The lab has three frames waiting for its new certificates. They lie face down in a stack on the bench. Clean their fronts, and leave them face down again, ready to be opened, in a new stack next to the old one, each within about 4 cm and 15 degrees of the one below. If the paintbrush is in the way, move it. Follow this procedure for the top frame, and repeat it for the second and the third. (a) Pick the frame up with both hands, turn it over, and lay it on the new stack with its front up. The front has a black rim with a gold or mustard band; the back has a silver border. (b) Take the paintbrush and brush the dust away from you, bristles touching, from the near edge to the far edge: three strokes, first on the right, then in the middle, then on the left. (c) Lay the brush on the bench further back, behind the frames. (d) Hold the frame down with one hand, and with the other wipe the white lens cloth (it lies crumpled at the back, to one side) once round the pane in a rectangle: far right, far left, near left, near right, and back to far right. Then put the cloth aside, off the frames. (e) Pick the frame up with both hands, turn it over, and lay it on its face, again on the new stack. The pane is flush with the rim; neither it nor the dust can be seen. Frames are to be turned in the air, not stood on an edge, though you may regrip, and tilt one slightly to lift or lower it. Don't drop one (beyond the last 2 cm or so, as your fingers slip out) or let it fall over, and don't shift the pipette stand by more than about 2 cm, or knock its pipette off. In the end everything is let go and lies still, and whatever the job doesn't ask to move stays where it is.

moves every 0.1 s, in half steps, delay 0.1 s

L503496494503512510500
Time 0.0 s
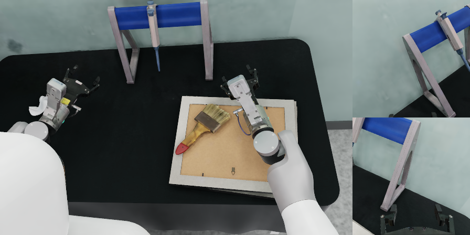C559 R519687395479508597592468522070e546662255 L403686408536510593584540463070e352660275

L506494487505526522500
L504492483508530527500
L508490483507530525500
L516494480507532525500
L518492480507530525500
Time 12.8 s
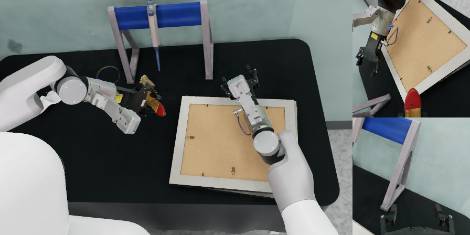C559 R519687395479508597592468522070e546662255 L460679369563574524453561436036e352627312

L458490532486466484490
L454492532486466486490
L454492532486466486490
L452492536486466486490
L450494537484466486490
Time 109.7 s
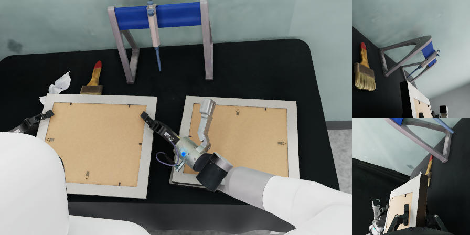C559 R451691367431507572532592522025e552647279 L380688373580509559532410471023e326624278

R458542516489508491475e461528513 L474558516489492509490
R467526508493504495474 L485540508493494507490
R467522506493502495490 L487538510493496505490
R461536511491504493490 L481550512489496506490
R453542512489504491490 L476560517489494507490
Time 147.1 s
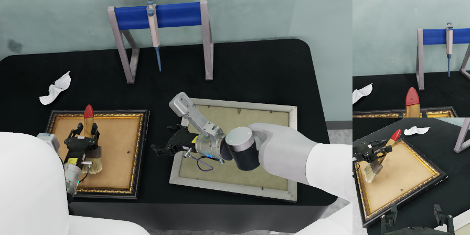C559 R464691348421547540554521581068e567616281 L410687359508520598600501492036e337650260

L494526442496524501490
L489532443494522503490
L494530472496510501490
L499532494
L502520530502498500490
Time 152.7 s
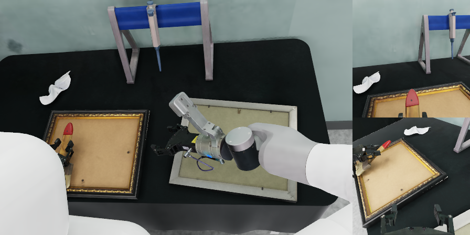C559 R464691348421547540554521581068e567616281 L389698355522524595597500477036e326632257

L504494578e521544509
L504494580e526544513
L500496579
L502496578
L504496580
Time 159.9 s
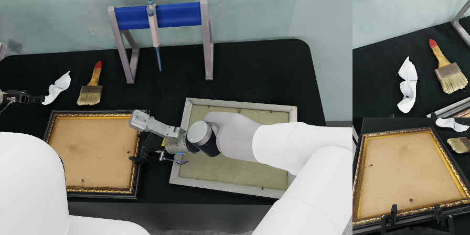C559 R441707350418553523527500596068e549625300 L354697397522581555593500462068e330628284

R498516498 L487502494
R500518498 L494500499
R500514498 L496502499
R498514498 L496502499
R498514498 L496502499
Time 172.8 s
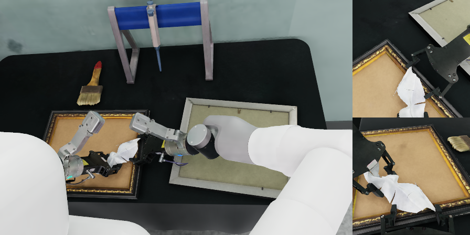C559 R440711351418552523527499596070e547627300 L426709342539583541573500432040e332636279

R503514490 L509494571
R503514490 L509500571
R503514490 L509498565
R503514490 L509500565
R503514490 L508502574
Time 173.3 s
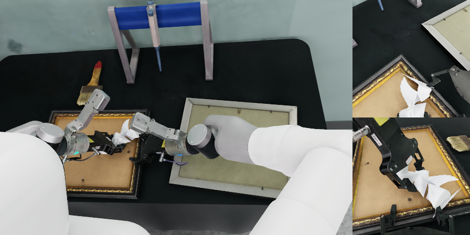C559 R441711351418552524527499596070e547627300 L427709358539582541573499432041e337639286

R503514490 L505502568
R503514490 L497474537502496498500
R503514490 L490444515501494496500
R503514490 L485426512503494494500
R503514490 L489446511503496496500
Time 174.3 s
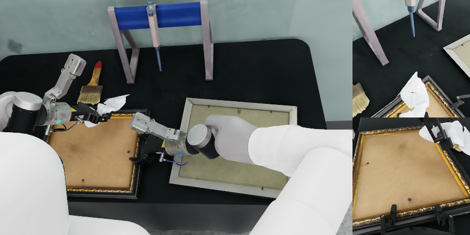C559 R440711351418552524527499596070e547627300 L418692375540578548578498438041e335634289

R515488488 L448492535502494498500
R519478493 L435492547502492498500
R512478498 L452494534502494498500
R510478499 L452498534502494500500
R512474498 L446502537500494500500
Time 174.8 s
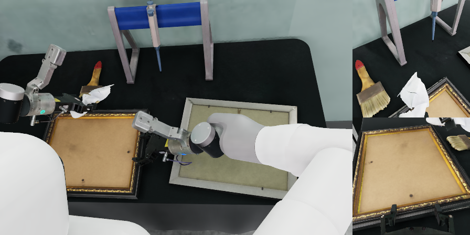C559 R444707349418553523527500596069e550624299 L406690383540577550581496442041e332630288

R514468500 L435504543500492500500
R510476501 L454504530
R504488501 L454508530500496500500
R500496500 L448510537500496500500
L437512542500492500500
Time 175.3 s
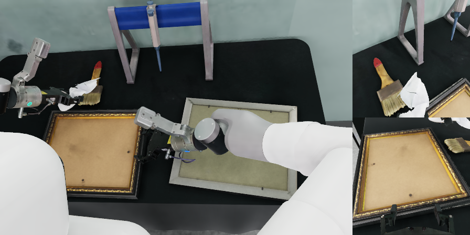C559 R446703349418553523527500596069e553621297 L393691391538577551583496445041e332628288

L457508530
L457512530500494500500
L452514536
L441518540498494500500
L457512530498494500500
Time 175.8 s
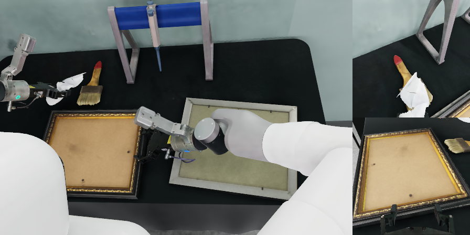C559 R446703349418553523526500596069e553621297 L380694400535577553586496449041e333628291

L459514529500494502500
L454520534498494502500
L443526540496492502500
L462516531498494502500
L467528526499492504500
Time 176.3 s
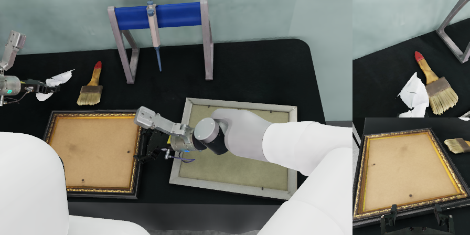C559 R446703349418553523526500596069e553621297 L367699408531579553589496454041e337629297

L463542527497490506500
L459554527495488509500
L476534519497492506500
L497538508
L502552504
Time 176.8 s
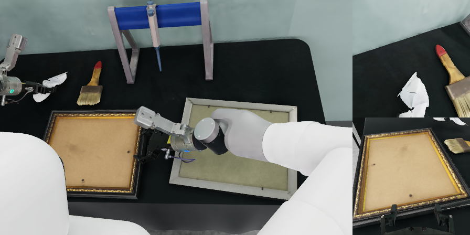C559 R446703349418553523526500596069e553621297 L358708414522582553592500461041e343631303

L504550498
L503536496
L502516500500500500530
L504506499500500500530
L502502500500500500521
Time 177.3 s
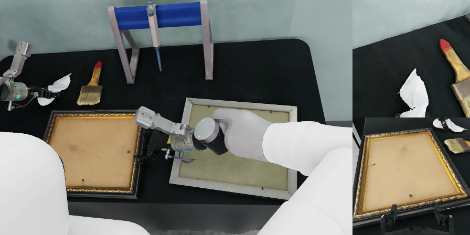C559 R446703349418553523526500596069e553621297 L358716414522582553592500462056e347634305

L502502500500500500505
hold
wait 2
L503482496
L503466494
L498460496
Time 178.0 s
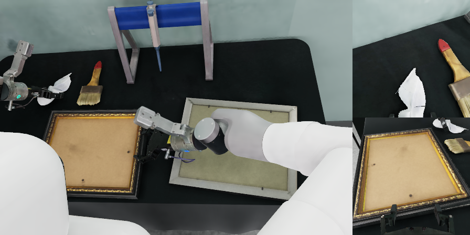C559 R446703349418553523526500596069e553621297 L359714413522582553592500461068e346634304

L496468497
L498474496
L498478498
L498482498
L498482498
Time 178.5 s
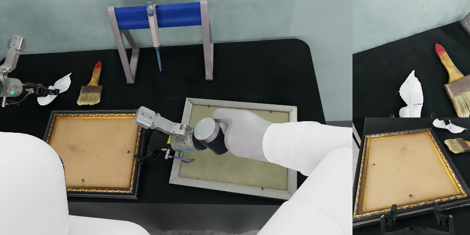C559 R446703349418553523526500596069e553621297 L359708412522582553592500461068e342631301

L498482498
L498482498
L498486500
L498492502
L498494502
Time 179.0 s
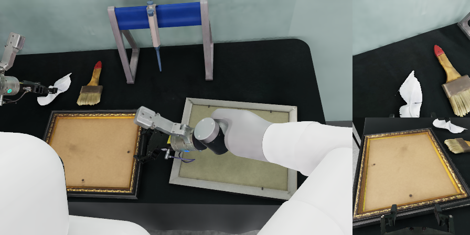C559 R446703349418553523526500596069e553621297 L359705412522582553592500461068e341630300

L498496500
hold
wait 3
R500492500505490495500 L500492500505514507500
R500482498513482490500 L502486500510530515500
R500478502517480488500 L500484498512534517500
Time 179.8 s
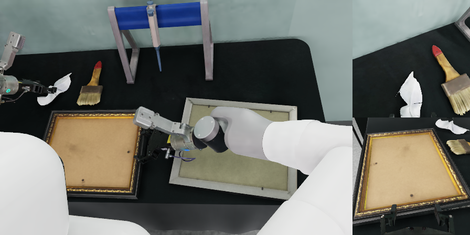C559 R446701349419554520522497597069e553620298 L359703412523581554589505455068e340629300

R498480498515480488500 L499486496510534517500
R498482498515480488500 L499488492511534519500
R498484496515480488500 L501486492511534519500
R499486494515478488500 L502488488511534519500
R497486494515478488500 L503488490511534519500
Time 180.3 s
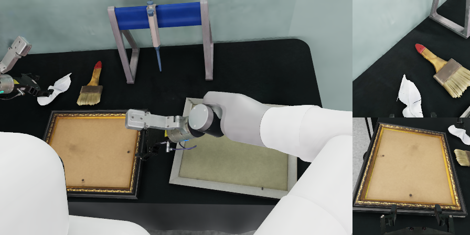C559 R446697348422561514503482598069e552614300 L359699410527579554569523432068e337625299

R498486496515480488500 L502490486510534517500
R497488494515480488500 L502490484510534517500
R497492494515480488500 L502492482509534519500
R497492494513478488500 L504494481509534519500
R497494492513478488500 L505494479508534517500
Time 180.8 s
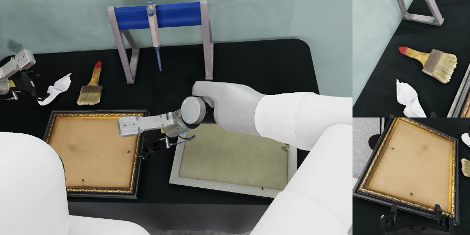C559 R446694347427567508483471594069e550608303 L360697407531579553540540418068e334621296

R498494496515480488500 L503494475507536519500
R499496494515480488500 L503494475507536519500
R497496490515478488500e491490507 L505494475508534517500
R497498490515478488500e491492507 L504496471508534517500
R493496493515480490500 L504498469507536519500
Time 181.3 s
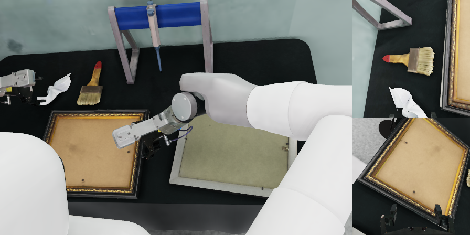C559 R446693346434575504462462584069e547604305 L361695401534580549505550414068e331618294

R495498491515480490500 L504498467507536519500
R496500488513478488500 L506498465506534517500
R496502488513478488500 L505498463506534517500
R495502493515478490500 L505498461506536517500
R495506491515478488500 L505500459506536517500
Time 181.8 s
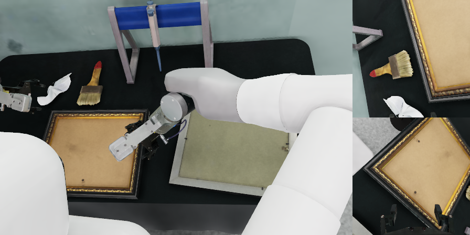C559 R445692344440580502444456570069e544600307 L363694393535583543470554421068e329615290

R494506489515478488500 L504502457504534518500
R494506489513478490500 L506502455504534518500
R496506488513478490500 L506502453504536518500
R497508490515480488500 L505502449504536518500
R494508489515478488500 L505502449504536518500
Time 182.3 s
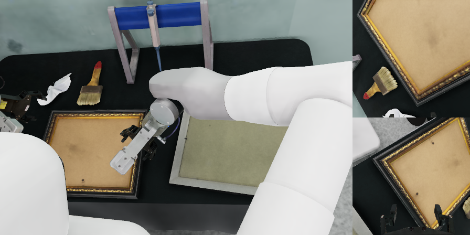C559 R444694342448585503428455552069e539596309 L364694382534587536438550439068e326612285

R494510489515478488500 L505504445504538516500
R494510489513478490500 L505506445502536516500
R496510488513478490500 L504508441502536516500
R497512490515480488500 L506508439502538514500
R495512491515478490500 L504510435500538514500
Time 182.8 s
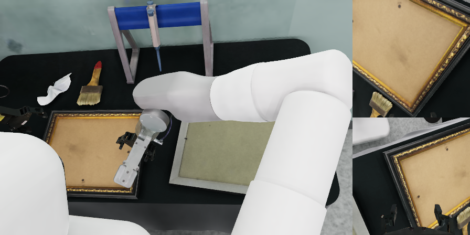C559 R443696340456590505416457532069e534593311 L365695368532590528415541466068e323609279

R495514491515478490500e483500508 L502512435500538514500
R497514492515478490500 L504514435500538512500
R494514489511480491500 L502514439499534508500
R495510493507488493500 L501510460499522504500
R498510496507488495500 L498512466499520504500
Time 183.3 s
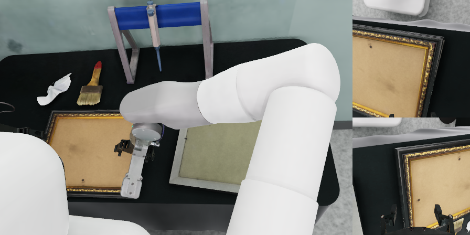C559 R442698339462592509409461511069e530592313 L366697354531593520405532495068e322606273

R499510496507488495500 L500512466499522504500
R499510494507488495500 L500514466498520502500
R499508496505490495500 L498512472498516502500
R499508496505492495500e498510502 L497512478498514502500
R500508498505492495500e498512502 L500512484498516500500
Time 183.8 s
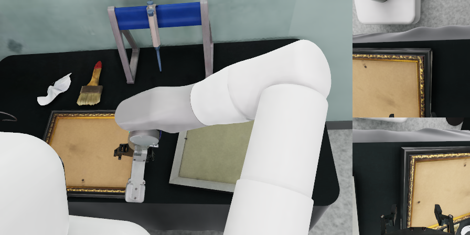C559 R442700338465593512406465500069e527592314 L366699348532594515405530511068e321605271

R495510495504492498500 L498514484498516498500
R498510496506492497500 L498516486498514498500
R499510496506492497500 L498516486498514498500
R499508496504494498500 L498512488498510500500
R499506496 L497508492
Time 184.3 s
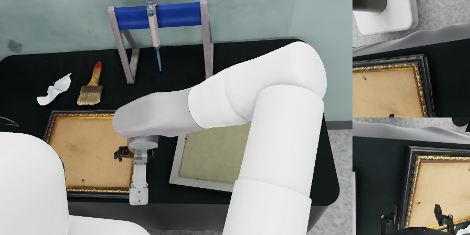C559 R442702338467593514406468493069e526593314 L366701345535593510408532523068e321605272

R499504496 L498506496
L499506496
L499504496
L499504496
L498504498
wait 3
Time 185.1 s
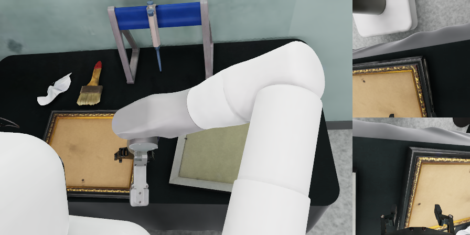C559 R442702338467593515406468492069e525593315 L366702344534593509408531524068e322606273

hold
R490508503491500493500 L496508501493498507500
R479516507482500488500 L492516503484498514500
R477530513480502486500 L499530508482498516500
R485546510480504486500 L502544512484498516500
R493542507489502491500e477552507 L505540505491498507500
R499532504e500544502 L504530501
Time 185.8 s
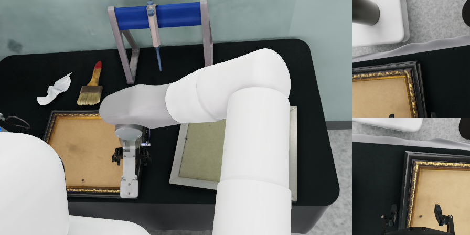C559 R439709339477597501403477496069e515598317 L365710345522597497404522519068e324611281

R482518500 L514518498
R470510504 L532510498
R464500505 L538502497
R470496504e490524499 L532498498
R474480501514500512500e528514496 L530482496512504486500e489478481
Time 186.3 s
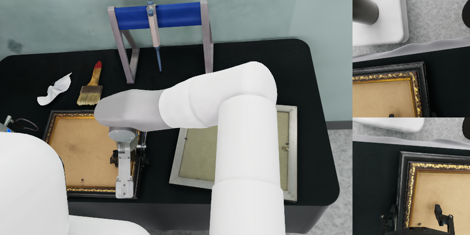C559 R436714339480598500402480497070e513605318 L367713345520598497404520517070e325612282

R475464495525498525500 L529468494525506473500e477462451
R476456485530494528500 L529458488528506466500
R476454487532492528500 L531458490528506466500
R480456486532490526500 L532464486528510466500
R480458486532488526500 L532466484528512466500
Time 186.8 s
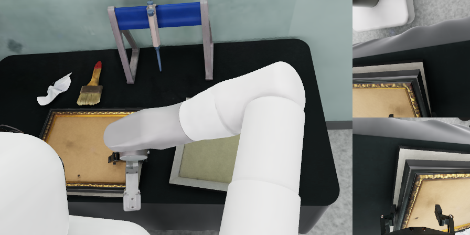C559 R436708340466591523406468488071e523604316 L366707345536591519409531527070e321605271

R480460486534486526500 L530468482526514468500
R482462486533486524500 L532468482526514468500
R482466484533484524500e533516488 L532472484528516468500
R480468484533482524500e533526488 L528476484528518470500
R479474481530482526500 L528480484526518468500
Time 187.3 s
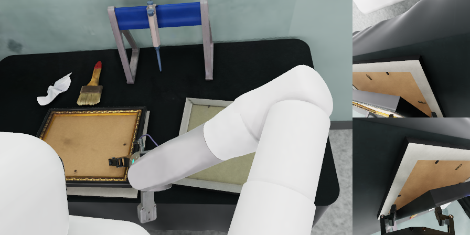C559 R437702339450574545414461468071e532605313 L366702344556574537420539545070e320599262

R479476481530484526500 L526484484526516468500
R481478480517490534500 L528486486511510462500
R483480480503496540500e559564460 L529486488496504456500
R487476492495502541500e564570449 L529484494488500457500
R485472496487506542500 L529486494483498460500
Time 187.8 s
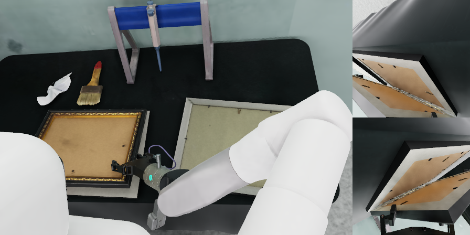C559 R437700337432552552427446458071e542615307 L364698342575551543433554552070e320602265

R486472500483508541500 L528484496477496465500
R486472502481510537500 L528484498474494467500
R486472502480512533500 L528482500474492469500
R486472502478512529500 L529484502472492473500
R484474502473512528500 L529486504471490476500
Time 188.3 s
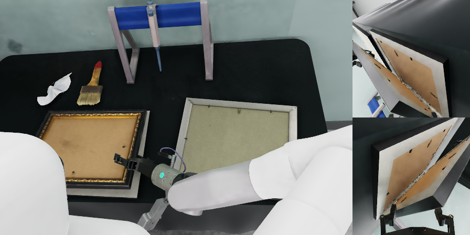C559 R438698338426541554441422480071e551625298 L363697343581542542445578529070e321605269

R484474502473512526500 L527482509471488476500
R484474502473512524500 L528482511469488480500
R484476500473512524500 L526484513469488482500
R486478502470514520500 L524482515470486484500
R500490512468518514500 L506490515468482490500
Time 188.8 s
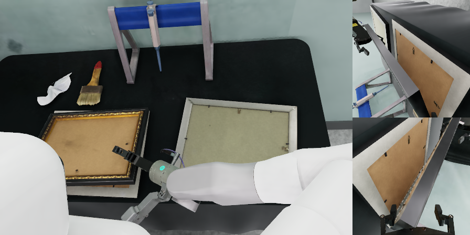C559 R437695339426541553457410510070e553629294 L366696344581542540456590497070e321605269

R497488510477514511500e506516485 L506488511475486493500
R495490509483512510500e502516488 L509490507483490494500
R496490502492510513460 L515486504495492491460
R496486499502506516460 L520484497500494486460
R501486494507508519460 L525484493503492477460
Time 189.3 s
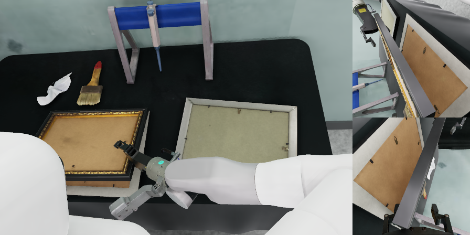C559 R436693340427542554469409528049e554632290 L368694346580543542464590477049e321605268

R507486493507510525460 L527482492504490471460
R513480490510508527471 L531482490504492469470
R500500500500500500500 L500500500500500500500
R500500500500500500504 L500500500500500500504
R495474507507500509500 L501484508507498493500
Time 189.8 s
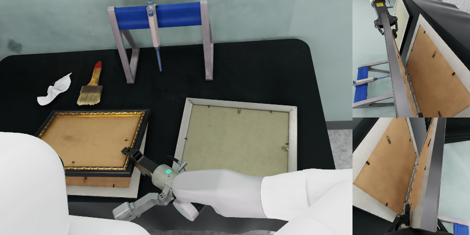C559 R438692339426532560480405526021e556635286 L369693344582533547476594476021e321605269

R502494500 L506494501503498494500
R500496502 L504498501
R501496504 L502496502
R501496504 L502496502
R508492499503504510477 L514490498502500488477
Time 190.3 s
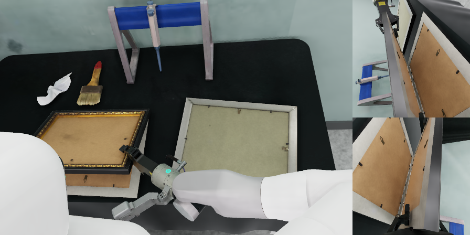C559 R438691339425529560483405525023e556636285 L369691345582530549478595478023e321606269

R516488496506506517477 L522484495503498477477
R513496492504504516482 L519490493502498482482
R511496493503502510483 L515494492503498490483
R511492494505502505484 L513492494503500494484
R514492496504502503484 L513492494503500494484
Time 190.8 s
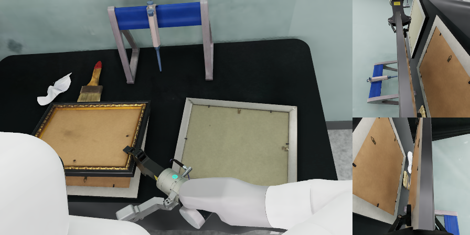C559 R441689338425518563494402521016e558638282 L372689344584519551490598480016e321608271

R514492496505502505490 L512492496503498494490
R514494496505502505490 L511492494503498494490
R514496496 L509492495503498496490
R510498497 L506496497
R504500499
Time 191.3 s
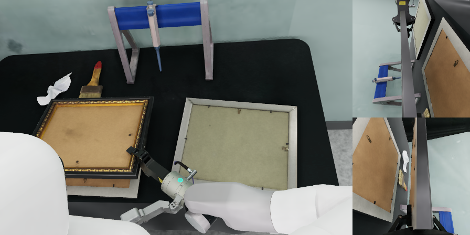C559 R444687337425513565498402518015e560637279 L375687343584514552495598483015e321608271

hold
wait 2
R519486504492496503490 L514484498492498497490
R533470508480492505490 L529472494481498496490
R548450514474490505490 L543454492473498493490
R555440517472488506490 L549446492471496492490
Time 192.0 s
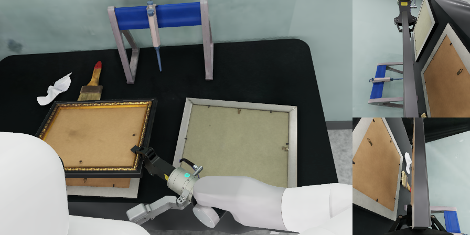C559 R448684337422519560499404529015e564631277 L379685341584518552497596472015e321604268

R559438517471486506490 L553440491469496492490
R561436516470486504490 L553440489469498494490
R560434514468488502490 L551438489469500494490
R560436512468488502490 L549440490469500492490
R558436511468490502490 L547440490469502492490
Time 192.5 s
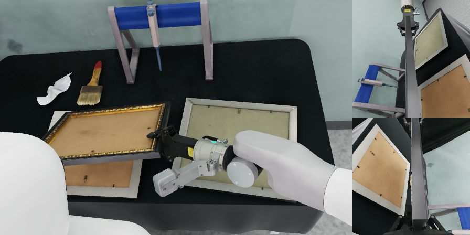C559 R461670338414531540497418557014e573615267 L393673337584529546503582443014e320595258

R558440509468492502490 L547440490466504490490
R555442505468494504490 L545440492468506490490
R553446501466496504490 L543444490468508490490
R546448494466498504490 L537448491468510488490
R543450490469498506490 L533450492468510486490
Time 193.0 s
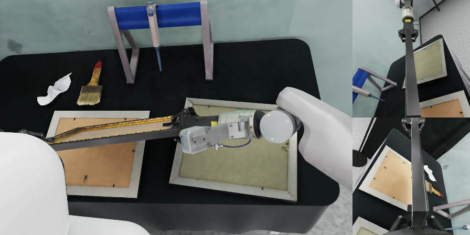C559 R473657336410538522495442581014e576608260 L405659333589534531506558419014e320592255

R539454487469500506490 L529456492468512486490
R537458487467502508490 L527458492470512486490
R530460486467504510490 L524460497470512486490
R528464484467504510490 L522462497470512486490
R524464487469504512490 L518464500470512486490
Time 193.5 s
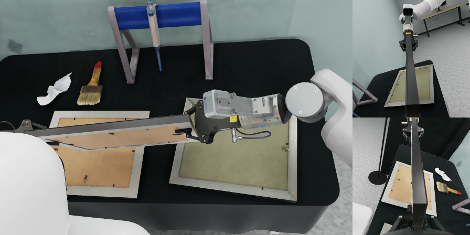C559 R481647331407536509498471596014e577605256 L413649330595529511503530405014e320595259

R523466487470504514490 L516464500468512486490
R519470489468506516490 L514466500468510484490
R517474494468506518490 L512470500468508484490
R516480498468504520490 L510474503468504484490
R515486504466504521490 L509474507468504484490
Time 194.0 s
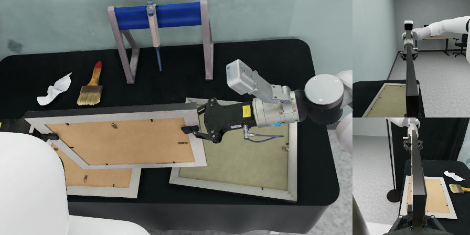C559 R485639328403524503503500600014e577605254 L416641330599516497497499400014e320601266

R509490511466504521490 L505480509468500486490
R506492513469504522490 L504482512468498486490
R502498518469504524490 L500486514468496484490
R499504522469504522490 L496490517468494484490
R495510525467506522490 L492500519468492484490
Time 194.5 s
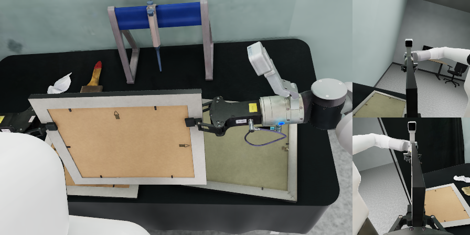C559 R487637330400506502504530595014e576607258 L418636333600502497497470405014e321604269

R491512527467506522490e491530527 L489502522468492484490
R486524532467506522490e490536532 L485512526468490484490
R483526537469508524490 L482516529468488486490
R477536537467510522490 L476528529468488486490
R470542536466510521490 L472534532468486484490
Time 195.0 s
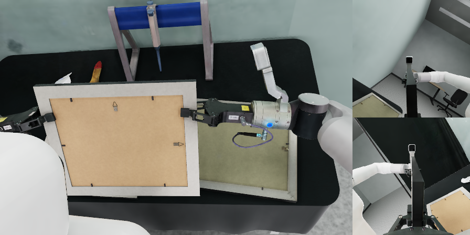C559 R483641338401487509500557582014e574614266 L414638340599489508501443418014e321607272

R466550537468512518490 L468544532470486486490
R464554537470512516490 L464548535472488487490
R473540524479508511490 L475534525481492490490
R473540522483510506490 L475536523483490492490
R467544528479514507490 L469544528481488492490
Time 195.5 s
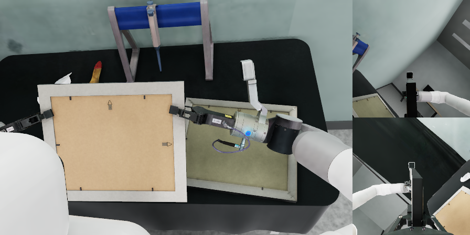C559 R476652347405478523499575567014e569622274 L406649349596483523503425433014e322611274

R465548527478514505490 L469548528481488496490
R465548525480516503490e484536504 L467550528482486500490e504522498
R463550527482518498490e484536502 L466554531482484502490e503522496
R463546523482518498484 L465552529484484502490
R461546523484518498483 L465552529484484504490
